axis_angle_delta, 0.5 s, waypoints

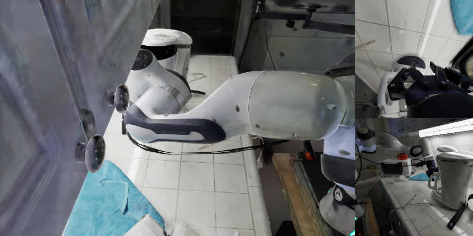R 645 -205 89, 6 -36 -93, 99 14 1, 53. Camera 516 431 681, 3 -75 -66, -100 -3 0

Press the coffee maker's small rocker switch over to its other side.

position: -0.8 -0.2 0.4; rotation: -0.47 0.88 0.00 0.6; gripper: 8.8
